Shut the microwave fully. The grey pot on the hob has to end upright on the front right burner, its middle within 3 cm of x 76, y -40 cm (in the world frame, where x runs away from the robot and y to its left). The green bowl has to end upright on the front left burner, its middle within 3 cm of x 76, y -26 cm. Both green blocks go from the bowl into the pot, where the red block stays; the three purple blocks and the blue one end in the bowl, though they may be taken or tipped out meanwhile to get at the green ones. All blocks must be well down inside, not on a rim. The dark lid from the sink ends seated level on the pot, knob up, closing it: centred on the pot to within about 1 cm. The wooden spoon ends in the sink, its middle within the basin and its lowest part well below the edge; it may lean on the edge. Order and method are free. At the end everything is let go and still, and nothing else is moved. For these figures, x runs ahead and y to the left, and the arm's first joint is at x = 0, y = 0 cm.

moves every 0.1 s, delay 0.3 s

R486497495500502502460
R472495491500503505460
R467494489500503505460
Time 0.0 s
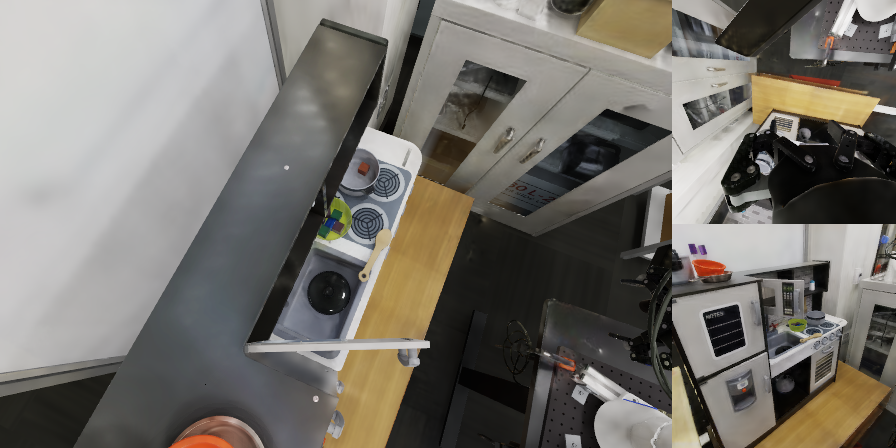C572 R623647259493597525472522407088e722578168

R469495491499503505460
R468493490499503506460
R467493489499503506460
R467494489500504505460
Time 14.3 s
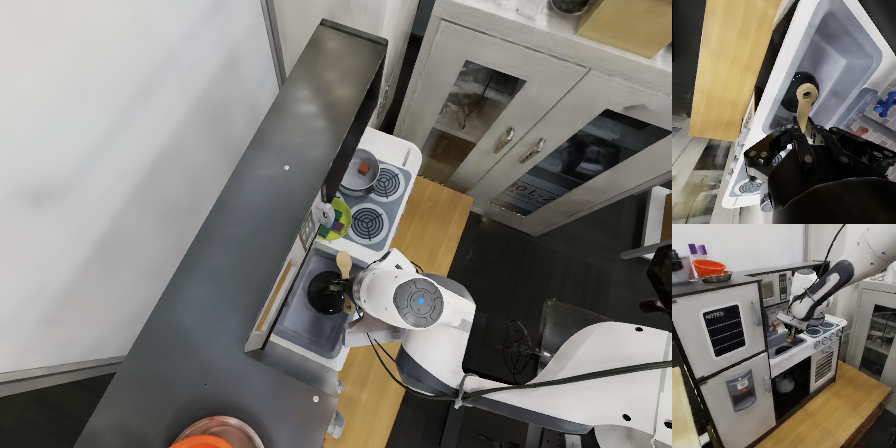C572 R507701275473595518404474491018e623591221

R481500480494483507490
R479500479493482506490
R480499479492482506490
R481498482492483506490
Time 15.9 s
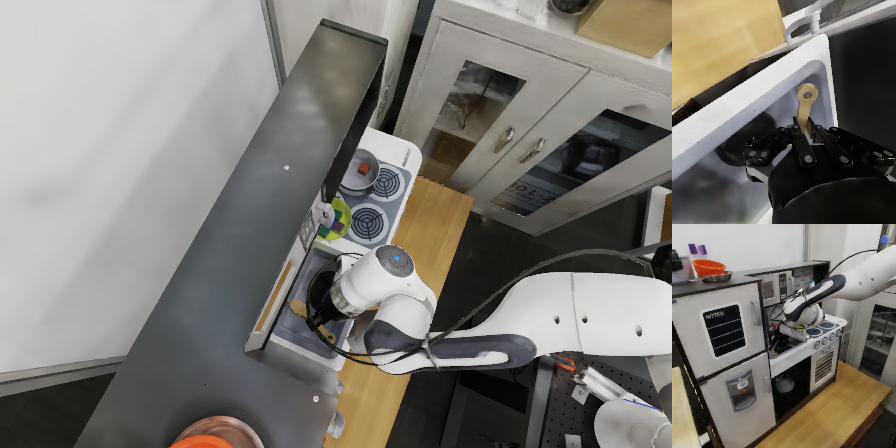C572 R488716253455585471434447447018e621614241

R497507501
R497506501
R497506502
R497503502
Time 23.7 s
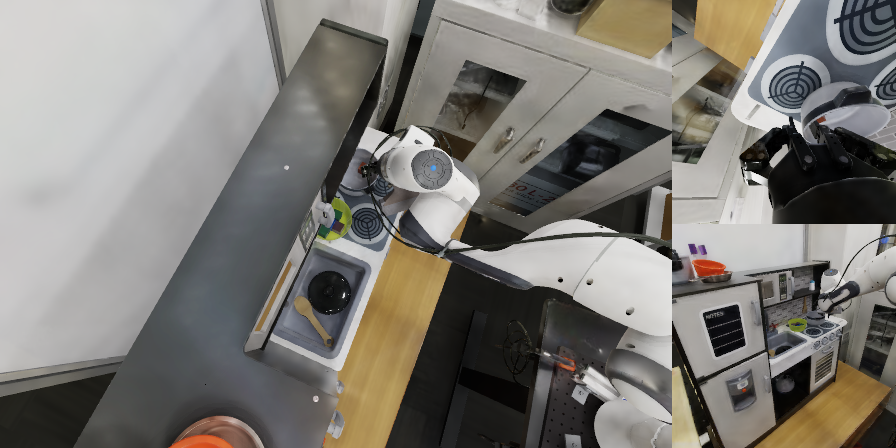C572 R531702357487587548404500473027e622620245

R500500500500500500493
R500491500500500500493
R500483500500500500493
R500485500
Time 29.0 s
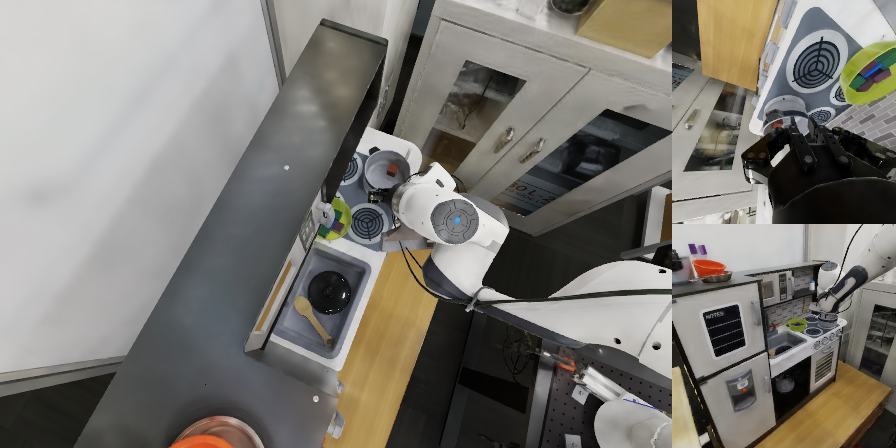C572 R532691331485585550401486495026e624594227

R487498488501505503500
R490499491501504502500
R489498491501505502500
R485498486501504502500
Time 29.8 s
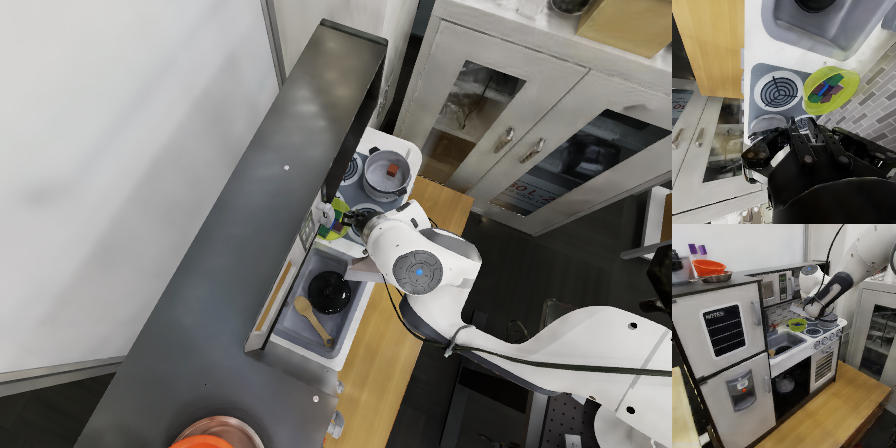C572 R518690317485583554403477509026e617596218

R493500494501502501500
R496499497
R496499496500502501500
R495499495
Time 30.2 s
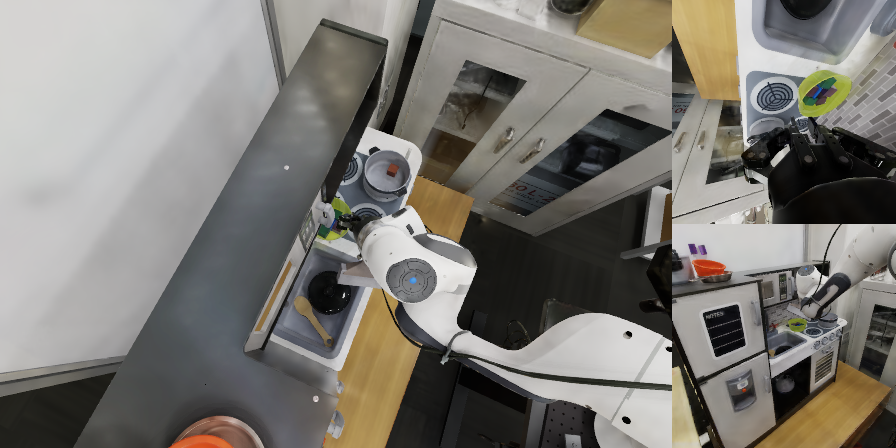C572 R515690315485582555404475512026e616597216

R496499497
R498500499
hold
hold
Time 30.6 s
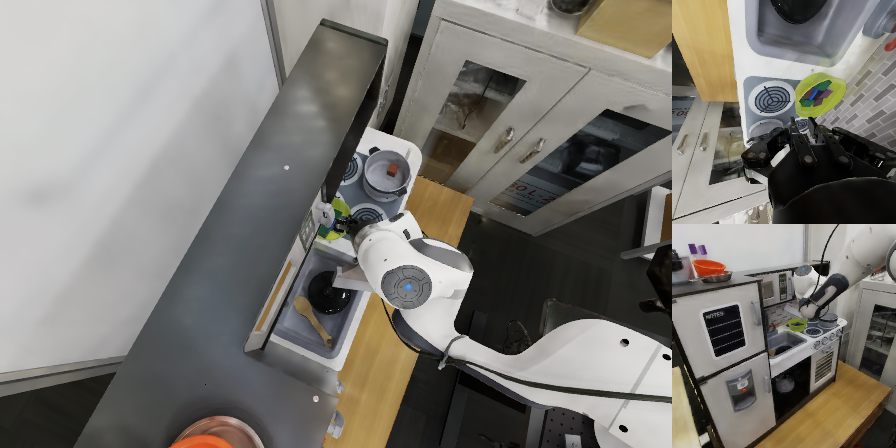C572 R514689313486582555404474514026e615597215

hold
R498509501
R497518503
R496525506
R496522508
R497512506
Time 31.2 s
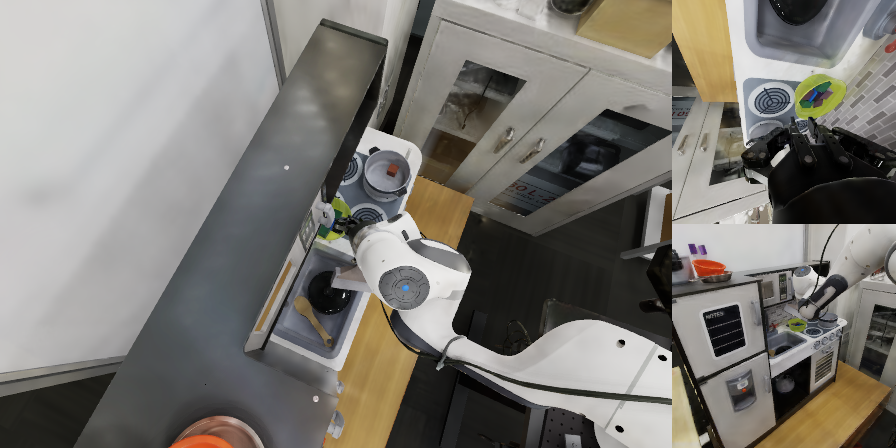C572 R513691313486582555404474514026e614599215

R497508505
R497508505
R498509506
R498505503500500501474
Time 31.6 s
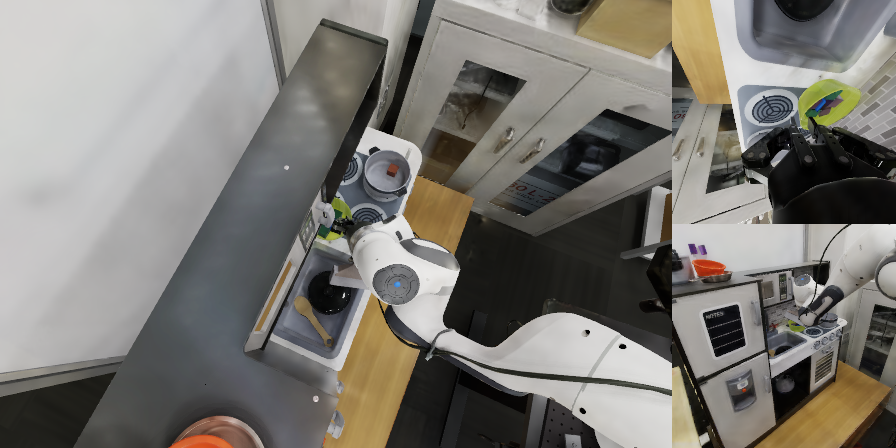C572 R512699316486582555404474514026e611604217

R498500500500500501474
R499499499500500500477
R500499500500500500486
R500499500500500500495
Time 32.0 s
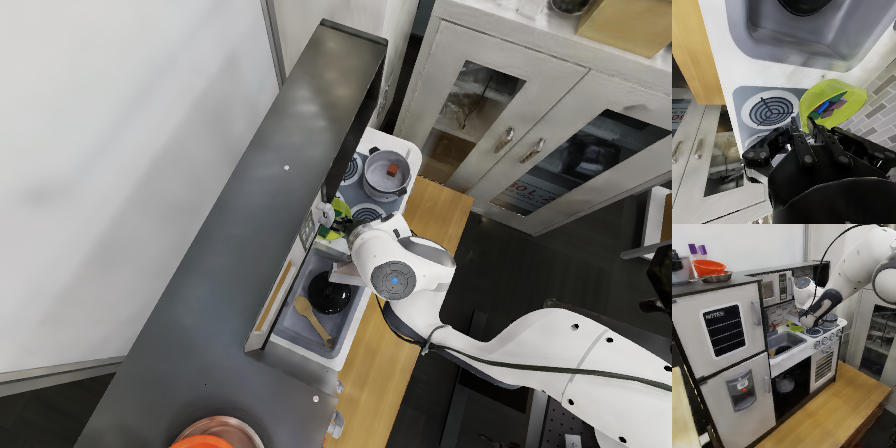C572 R512702318486582556405474514019e610607219

hold
R500490500
R500482500
R501485499
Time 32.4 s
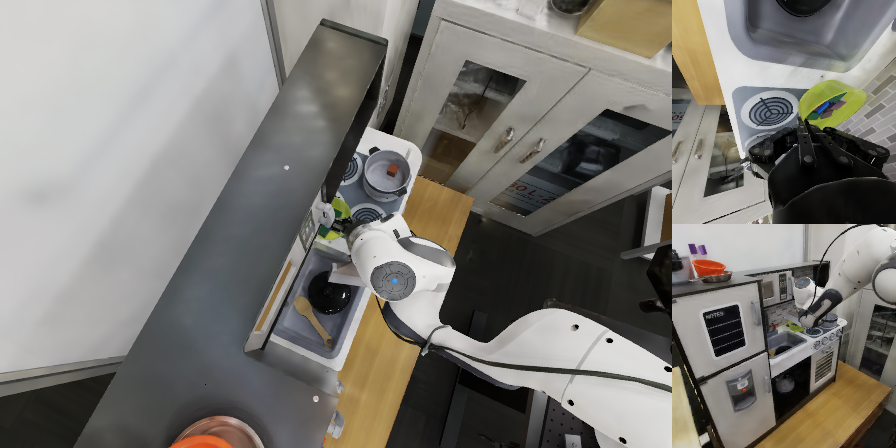C572 R512702317486582556405474514002e611606219

R501496498
R500504499
hold
hold
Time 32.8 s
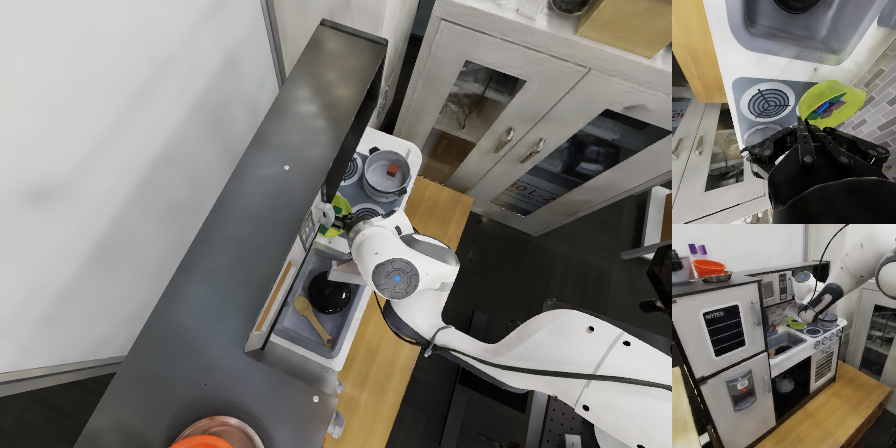C572 R512697318486582556405474514002e612604218

hold
R510500501500496500497
R520500503500491500497
R531500504500487500497
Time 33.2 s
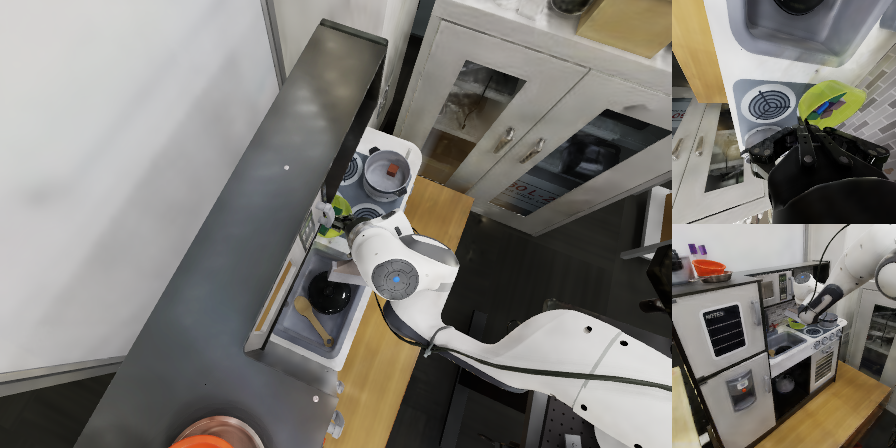C572 R512697317486582556405474514002e612604218

R532499503500486501497
R530501501499486501497
R528501501499487500497
R518501501500491500497
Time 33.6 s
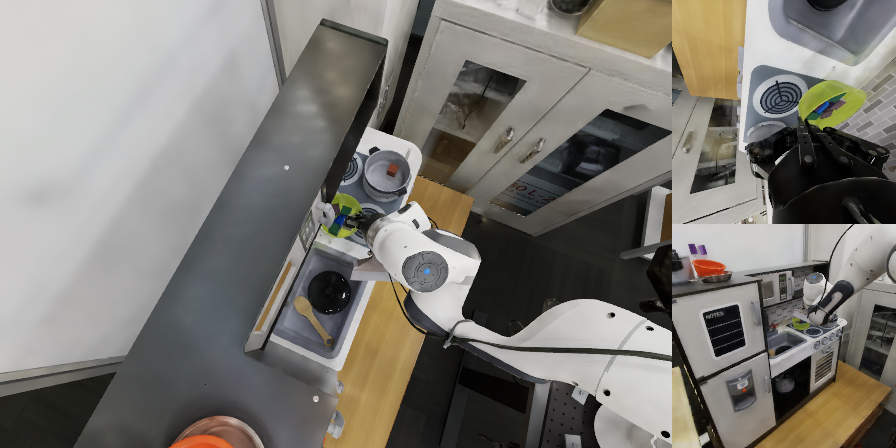C572 R520697319479582554403474501002e617598220

R513501500500493500497
R511504498500493500497
R515502501499493500497
R514501502500494500497
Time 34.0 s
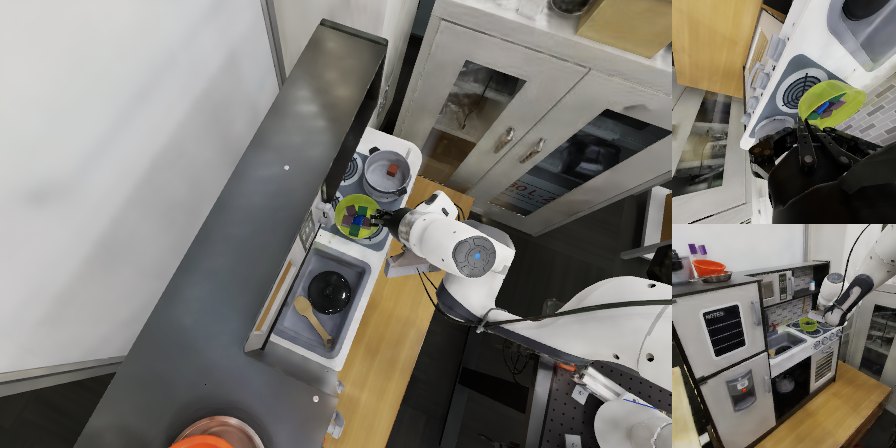C572 R530697321470582549405474486002e625591225

R507501498500496500497
R502503497500497500497
R502505498
R504506501500498500497
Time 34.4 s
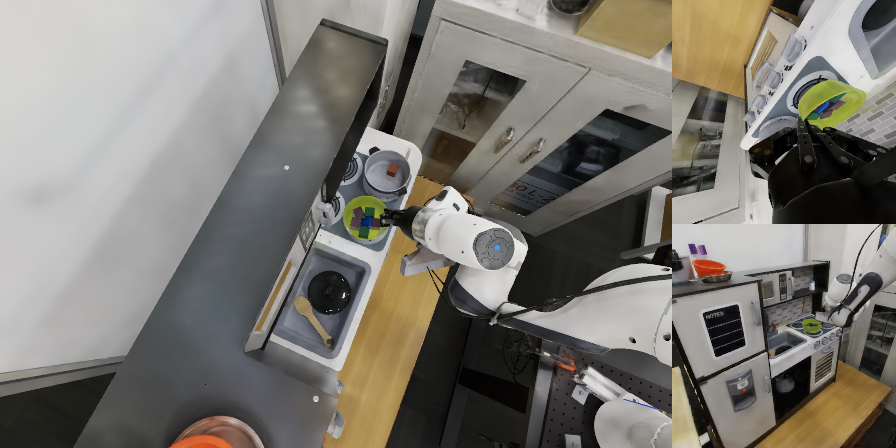C572 R535699322466582547406474478002e629590229

R503508499
R502507498499498501497
R500503499
hold
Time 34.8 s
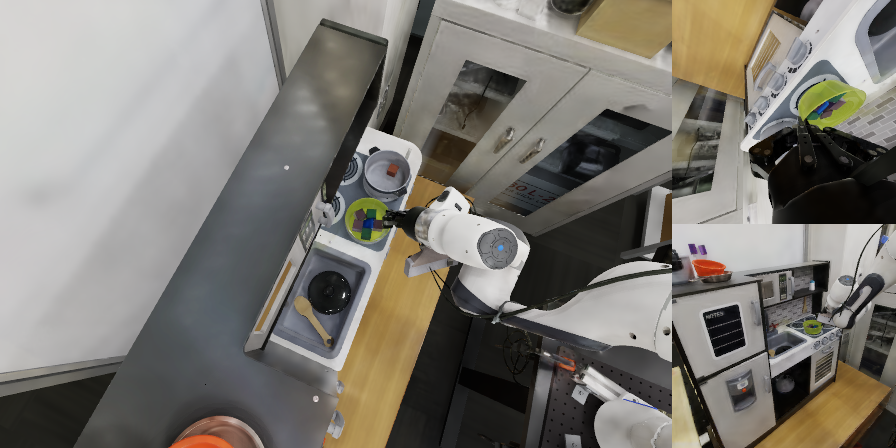C572 R536701321465582546407474476002e630590230

hold
hold
hold
hold
